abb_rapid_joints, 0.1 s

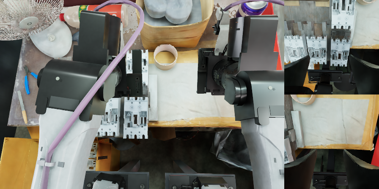R joints 0 78 80 -62 0 0, 297 -137 220, 49 0 -87, 1 -100 0, 56. L joints -9 81 87 -72 -5 -9, 281 108 235, 41 3 -91, 3 -100 -3, 87. Camera 144 8 706, 23 7 -97, 1 -100 -7
T_ROB_R: MoveAbsJ [0.2,78.1,79.7,-62.3,0.0,-0.2], vmax, fine, tool0;
T_ROB_R: g_MoveTo 56.1;
T_ROB_L: MoveAbsJ [-8.8,81.2,87.4,-72.4,-5.3,-8.6], vmax, fine, tool0;
T_ROB_L: g_MoveTo 86.7;

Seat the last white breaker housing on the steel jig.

T_ROB_R: g_MoveTo 56.2;
T_ROB_L: MoveAbsJ [-8.1,79.1,90.0,-75.4,-3.7,-7.5], vmax, fine, tool0;
T_ROB_L: g_MoveTo 86.8;
